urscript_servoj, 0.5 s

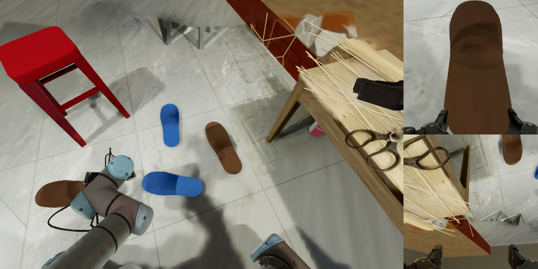R joints 42 -132 98 -102 -52 -30, 398 -300 621, 84 0 -54, 0 100 1, 88. L joints 68 -97 140 -115 -59 59, 341 454 67, -6 57 -82, 100 8 -1, 79. Camera 159 9 857, 51 3 -86, 1 -100 -3
servoj([0.7382, -2.2985, 1.7169, -1.7816, -0.8990, -0.5303]) # right
rq_move(0) # right
servoj([1.1836, -1.6893, 2.4462, -2.0119, -1.0348, 1.0261]) # left
rq_move(24) # left

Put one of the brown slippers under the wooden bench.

servoj([1.0663, -2.1883, 1.6184, -1.9289, -1.1485, -0.2776]) # right
servoj([0.9715, -1.9572, 2.5861, -2.0688, -0.9640, 1.3618]) # left
rq_move(87) # left
